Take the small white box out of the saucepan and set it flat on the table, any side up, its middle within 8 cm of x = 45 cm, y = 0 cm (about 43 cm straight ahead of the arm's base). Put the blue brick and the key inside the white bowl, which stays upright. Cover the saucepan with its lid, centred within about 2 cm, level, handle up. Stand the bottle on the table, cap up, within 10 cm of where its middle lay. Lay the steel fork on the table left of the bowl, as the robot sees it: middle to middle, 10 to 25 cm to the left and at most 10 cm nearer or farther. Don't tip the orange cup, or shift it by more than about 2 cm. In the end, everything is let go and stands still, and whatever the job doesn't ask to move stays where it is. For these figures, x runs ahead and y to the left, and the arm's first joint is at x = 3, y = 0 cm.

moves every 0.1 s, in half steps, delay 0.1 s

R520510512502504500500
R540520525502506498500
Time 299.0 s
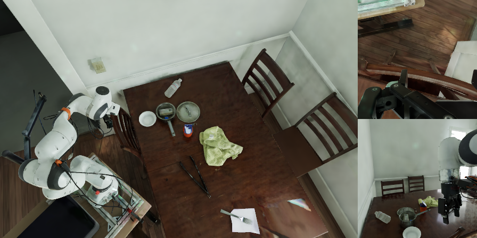C563 R377844418477597493438491578088e357749313

R581540549506512496495
R613556566506516496495
R637568579506520496491
R646574587506520496500
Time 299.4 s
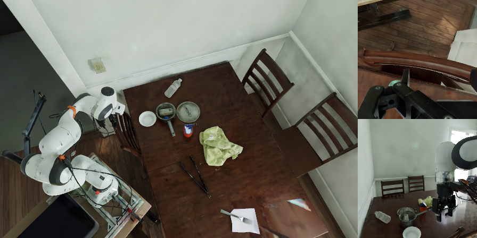C563 R389850425480598499445490583083e361747320

R648572595506520496493
R648570599506518496500
R648568601506518496494
R648568603506520496500
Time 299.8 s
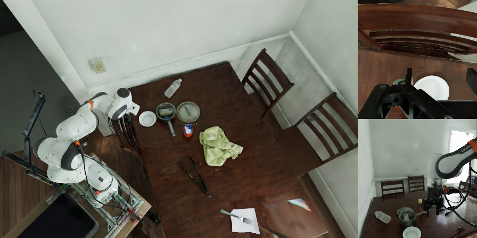C563 R410861437483598505454488588076e372744337

R650570603506520496493
R650570605506522496500
R652572605508522496494
R652572607508524494500
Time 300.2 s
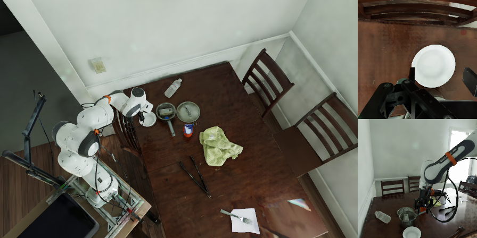C563 R431871449487599511463485592068e386747354

R654574605508524494494
R654574605508524494500
R646570601506522494493
R638566597506520494500
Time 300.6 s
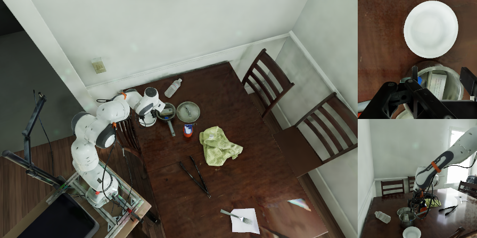C563 R452882462491598516473482595062e400755367

R620554586506518496500
R603546576506516496500
R581532559504512496500
R563520547504510496500
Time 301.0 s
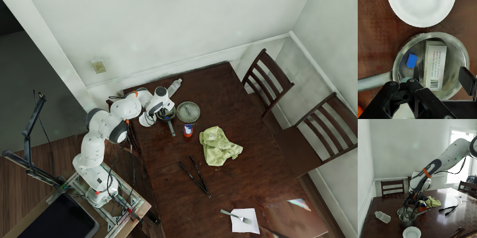C563 R466890471494598519479480596059e410764376

R543508533502508496500
R528500523502506498500
R520496516
R516494510
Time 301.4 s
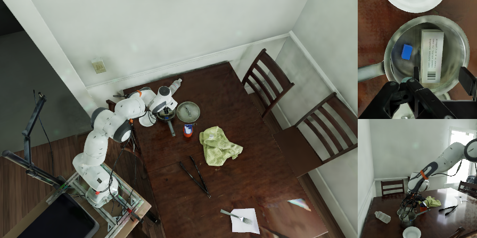C563 R470892474495598520481479596059e412767379

R514494508
R514496508
R512498506
R508500504
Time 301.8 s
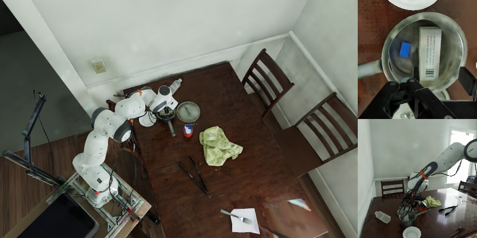C563 R471891475496598521482479596059e413768379

R506502500
hold
hold
hold
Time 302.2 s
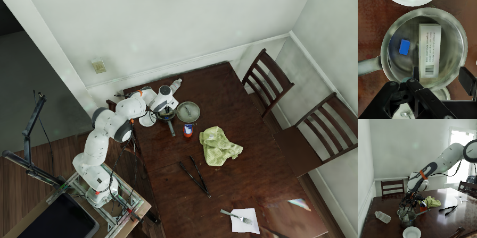C563 R472891475496598521483479596059e413768380

R496498500
R496498500
R496498500
R496498498
R496498498
R496498498
R496498498
R496498498
R496498500
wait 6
R496524502
R494552504500498500500
R492576508
R494594512
R500586516
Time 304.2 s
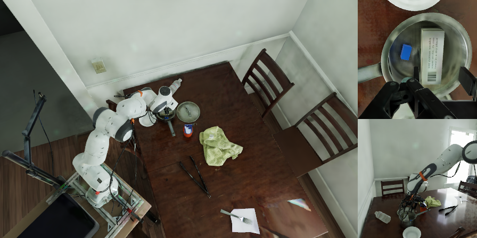C563 R469898475494598519482481596059e414770382

R504572520
R510554522504498496500
R512542522506498496500
R512540522506498496500
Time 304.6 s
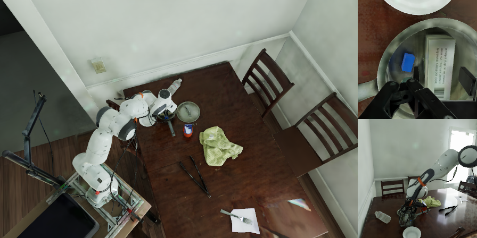C563 R468906476494598518482481597059e416775385

R512544522506498496500
R512548520504498496500
R510550520504498496500
R512540520504498496500
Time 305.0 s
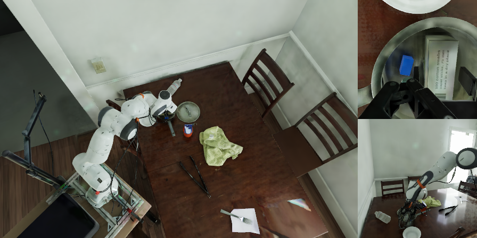C563 R468910477494598519482481597059e417777386

R512530518504498496500
R514520514504498494500
R514514512504498494500
R514512510504498494460
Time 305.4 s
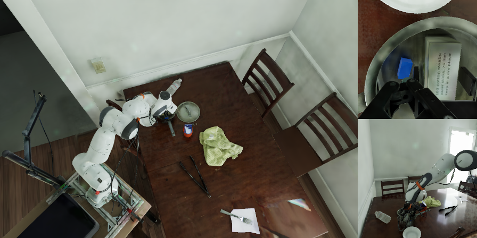C563 R468912478494598519482481596059e418780388

R512514510504500496460
R510514506504500496460
R508512504502498498460
R504508502502498498462
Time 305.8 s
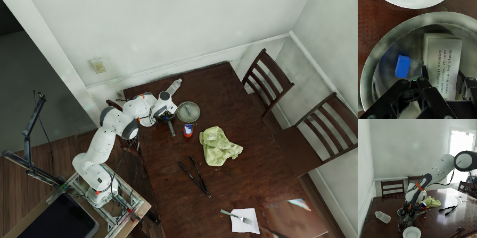C563 R469914479496598520482479596031e418780388

R504504502500498500469
R502488496500500500469
R502472490500500500469
R502448484
R502424478
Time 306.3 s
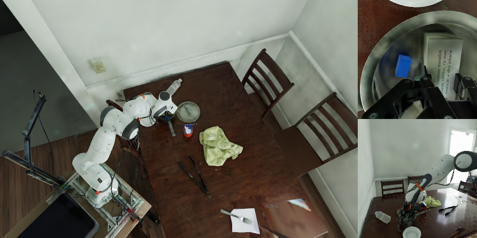C563 R470913479496598520481479596031e418779387

R499386466
R493356454
R481356434
R468368419
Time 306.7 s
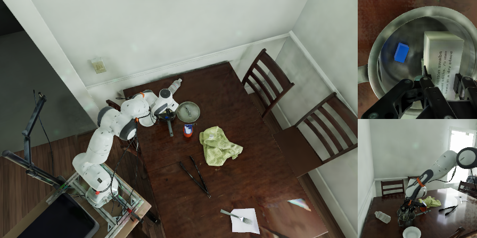C563 R473899479498598522481478596031e416774384

R460406417496500504490
R456438419496500506490
R459464435496500506490
R463480449496500506490
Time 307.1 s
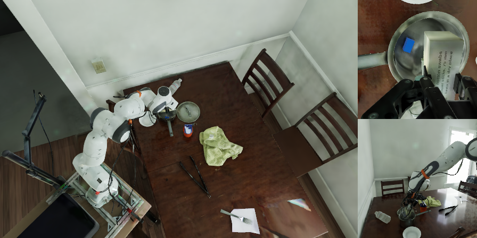C563 R472889472499598522481479596031e412765378

R469484461498500506490
R473484468498500506490
R477482472498500506490
R477480472
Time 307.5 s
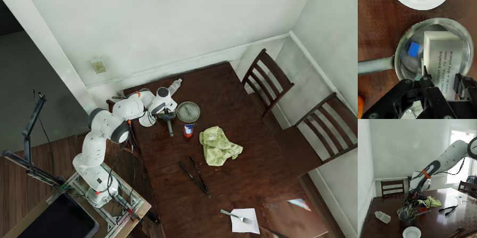C563 R470889470498598521481479596031e410764376

R480480474
R484484480
R488488488
R494496498
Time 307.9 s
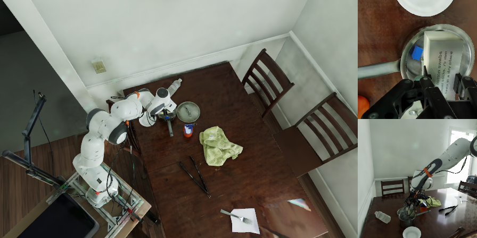C563 R468886467496598520481479596031e409762374

R498502502
R502506506
R504506506
R504506506
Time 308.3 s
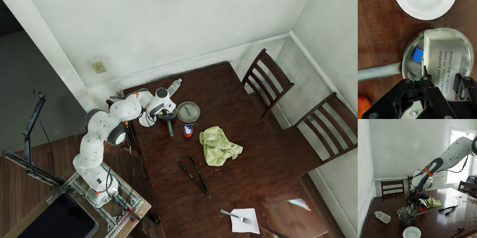C563 R467886466496598520481480596031e408761373

R504506506
R504506506
R504506506
R504506506
R504504506
R506502508
R506500508
R506498508
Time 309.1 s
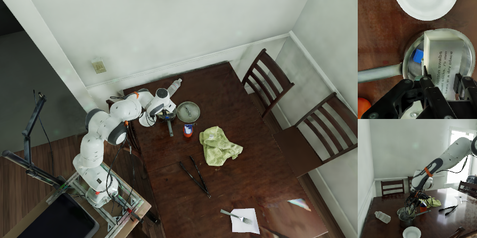C563 R467887466496598520481480596031e409761374

R504500506
hold
hold
hold
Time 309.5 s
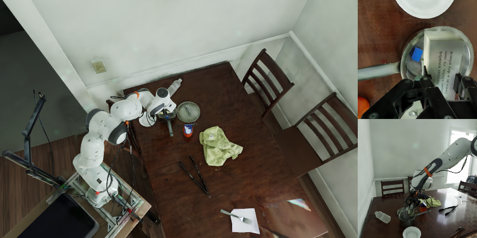C563 R468887467496598520481479596031e409761374

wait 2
R490502474
R477504450496500498490
R456510405492500498490
R438510367488500496490
R423512335486500494490
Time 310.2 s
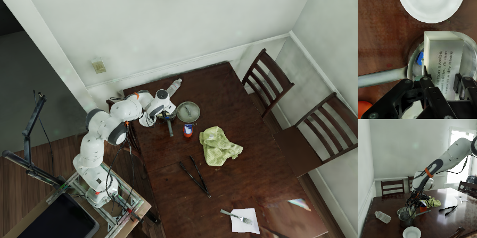C563 R465890461494598517482482597031e407760372

R417512318484500492490
R416522310482500490490
R416532310480500488490
R425548331484500490490
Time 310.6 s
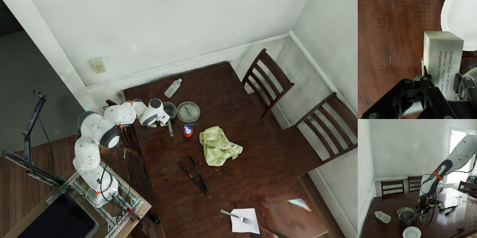C563 R454896437495600508480491598031e402754366

R431560353486502490490
R446566391490502492490
R460568419492502492490
R475560452494502494490
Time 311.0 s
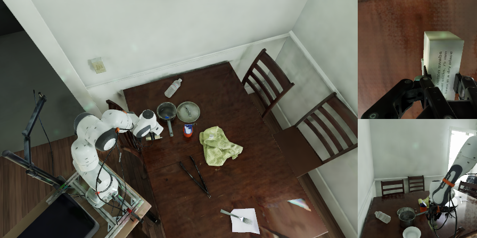C563 R446906420498600502480498598031e400753364

R487556472496502494490
R494548484
R498540488
R500526490
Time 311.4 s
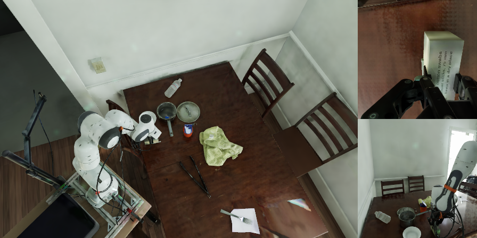C563 R444914417498600500480500598031e403755367

R502514492
R504504494
R504504494
R504502494500502496523
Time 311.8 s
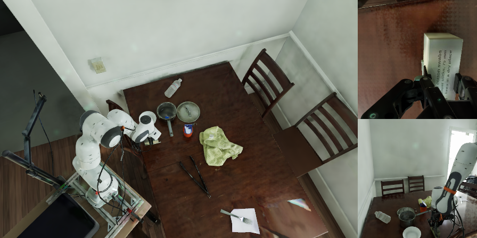C563 R444915417499600500480500598031e404756368

R502502494500502498523
R500502494500502498523
R498502494500500500516
R496500496500500500507
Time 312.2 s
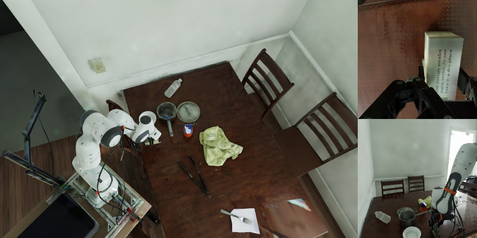C563 R445916417500600500481500598054e404756369

R494498498
R496496498
R496496498
R498496500
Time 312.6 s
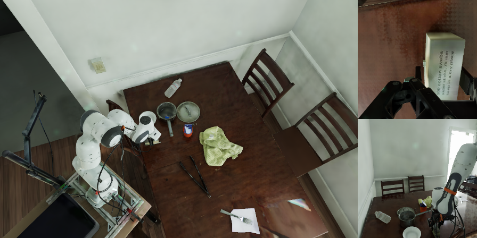C563 R445916416500600500481500598054e404756369

R498496500
R498494500
R498494500
R498494500
R498494500
R498496500
R498496500
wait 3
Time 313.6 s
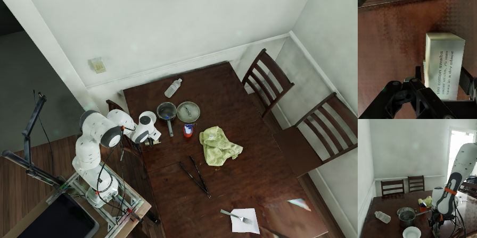C563 R445916416500600500481500598054e403756368

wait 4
R500474500
R500446500500498500500
R515414534494478504500
R527390566488458506500
R544398597482436508500
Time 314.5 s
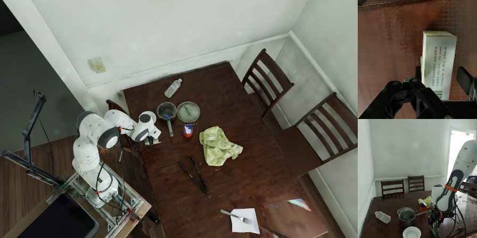C563 R445907420499600498474501596054e400754365

R556420617478422508500
R562452627474412510494
R566482635470404513494
R575504651468402515493
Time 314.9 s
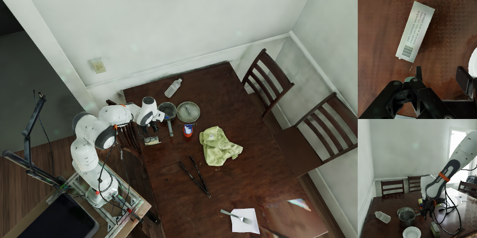C563 R451892436499599487437509577048e400755367

R581520667468402517500
R585528670470408517500
R587532668472414515500
R581534649474426512500
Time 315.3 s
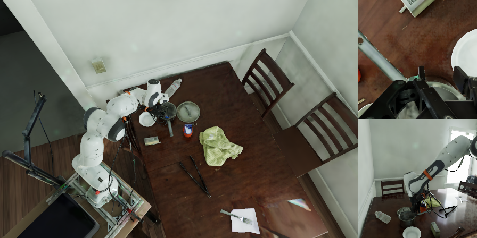C563 R459889457502597474408512537045e407766381

R572534631478438510500
R558532601482454508500
R547530577486466506500
R535528549490478504500
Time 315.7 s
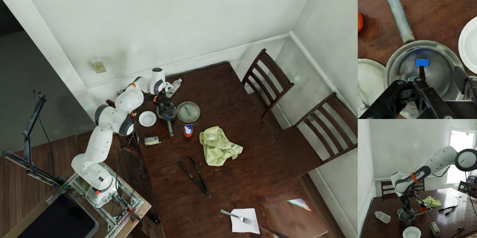C563 R466890472506594467401510511045e413781392

R527524532494486502500
R518522518496492500500
R514520512496494500500
R512520508496494500500
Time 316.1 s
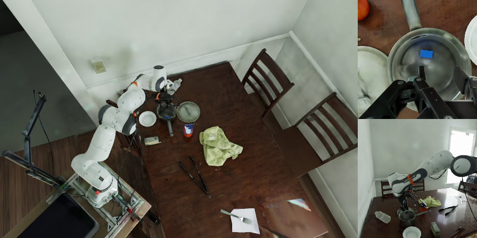C563 R468891475507594467401510508045e414787396

R510520508496496500500
R510518510
R508512510
R506504508
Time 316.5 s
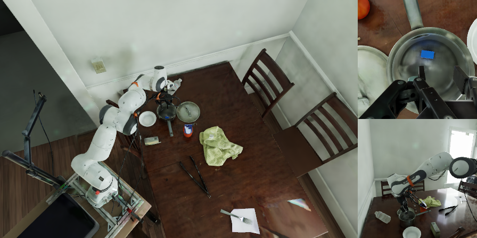C563 R469894475507594465401509506045e414789397

R504498504
R502494502
R500494498
R500496498
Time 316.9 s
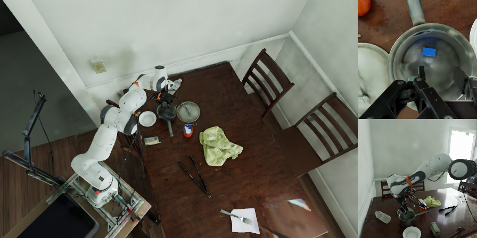C563 R469893476507594466401510506045e415791397

R498498496
R498498496
R498498496
R498498496
R498498496
R498498496
R498498496
R498498496
R498498496
R498498496
R498498496
R498498496
R506524492500508502495
R514548488500516504495
R518578482500518506495
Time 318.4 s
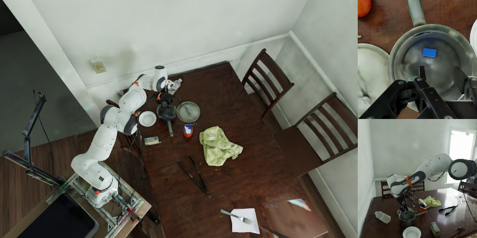C563 R470894475507593464401510507040e415791398

R520606482502520508500
R514608486504516506500
R510600494506512504500
R506572504508508502500
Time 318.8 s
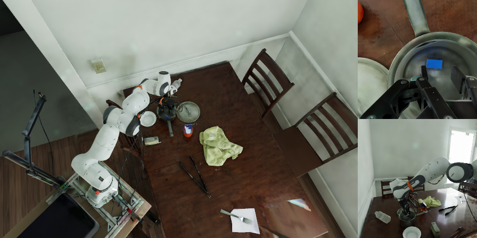C563 R472907469502592462401507513039e418795398

R502548512508506502500
R500530514508506500500
R500524516508506500500
R500524514508506500500
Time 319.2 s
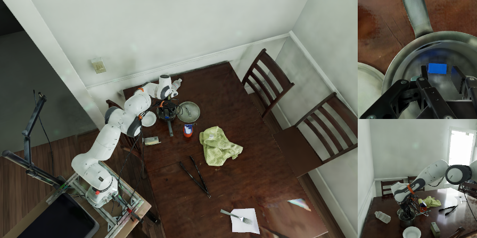C563 R472911468502593462401507513039e419797398

R502526512506506500500
R502526510506504502500
R502526512506504500500
R502530512508504500500
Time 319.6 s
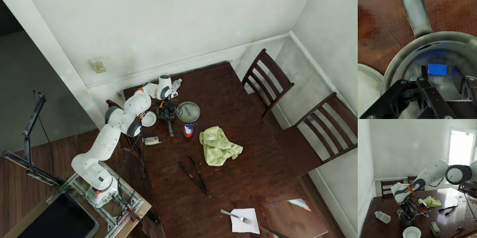C563 R472912468502593462401507513039e419797398

R504534510508504500500
R504540506506504500500
R504544504506506502500
R504546504506506502500
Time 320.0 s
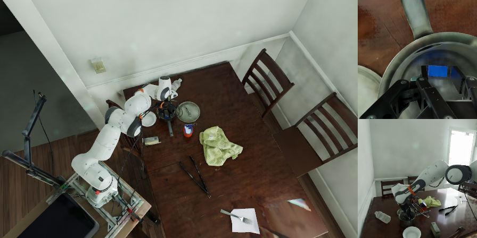C563 R472914467502593462401507513039e419798398

R504548506508506500500
R504540510508504500500
R502532512508504500500
R502524514506504500500
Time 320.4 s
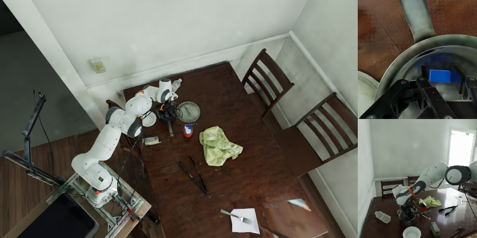C563 R472918466501593463401507513039e419798398

R504520516506504500500
R504518516506504500461
R504518516506504500461
R504516514506504500463
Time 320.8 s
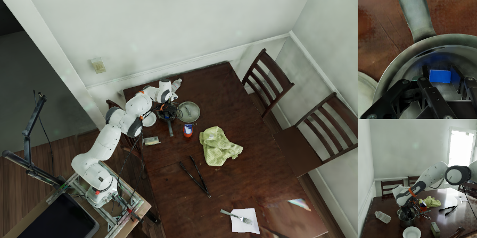C563 R472918466502593463401507514028e420798398

R502514512504504502472
R502514512504504502473
R502514512504502502473
R500498516
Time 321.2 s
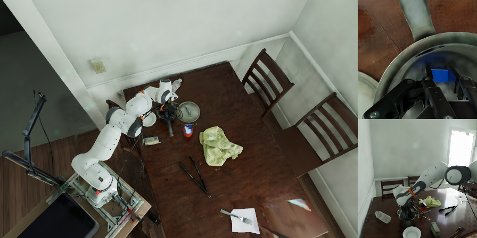C563 R472918466501593464401507515027e420799398

R500484522
R499462528
R499442530
R497410534
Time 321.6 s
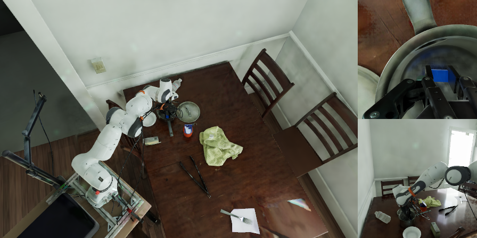C563 R473916470501594467401507516027e420799398

R493386536
R491380532
R488380526494498502490
R486402512494498502490
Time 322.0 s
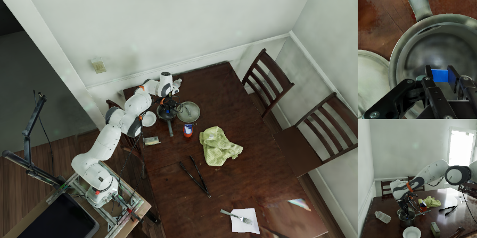C563 R474903476501595467402507517027e419798399

R486424504494496504490
R488450494494496504490
R488466490494496504490
R488474488494496504490
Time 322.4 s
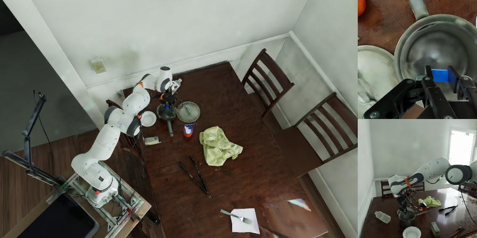C563 R474897478502595468402508518027e418797399

R488474488494496504490
R488474488494496504490
R488474488494496504490
R490476492496496504490
R492480494
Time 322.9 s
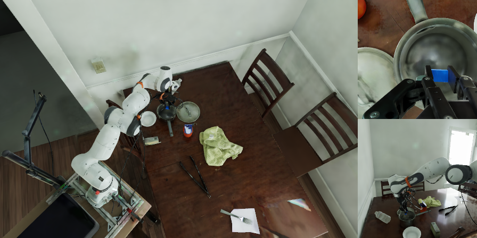C563 R473895477500594466402506516027e418797399

R496488496
R500496496
R500502496
R500506496
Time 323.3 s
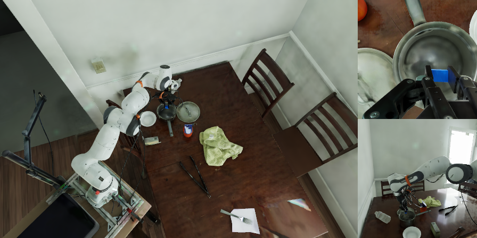C563 R472893477500594465401506515027e417796399

R500506496
R500506496
R500504498
R502504498
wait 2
